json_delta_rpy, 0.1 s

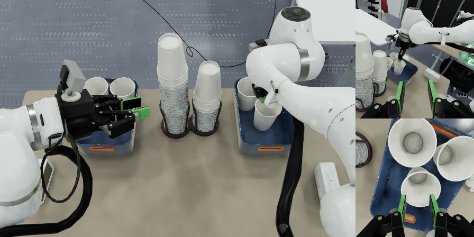R 667 -286 167, 6 -1 -100, 36 -93 3, 44. L 426 85 455, 41 -88 -26, -82 -48 33, 44. Camera 0 -4 1058, 55 1 -83, 0 -100 -2

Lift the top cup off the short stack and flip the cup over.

{"right": {"position": {"x": -1.7, "y": 14.9, "z": 14.9}, "rotation": {"roll": 3.5, "pitch": -4.5, "yaw": 3.4}, "grip": 0.94}}
